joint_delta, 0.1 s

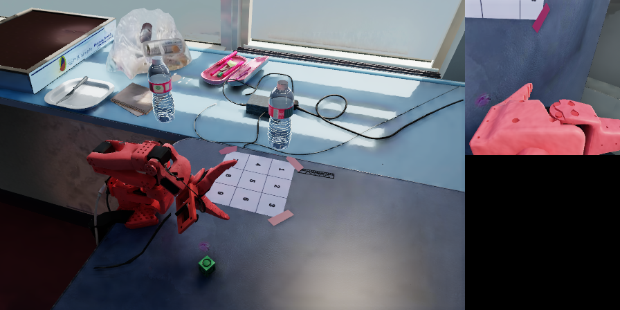R joints 4 -96 87 45 10, 175 -13 76, 81 -6 -58, 59 9 80, 115. Camera 288 -372 529, -22 73 -65, 95 30 1

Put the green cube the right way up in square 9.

R502568469490526460
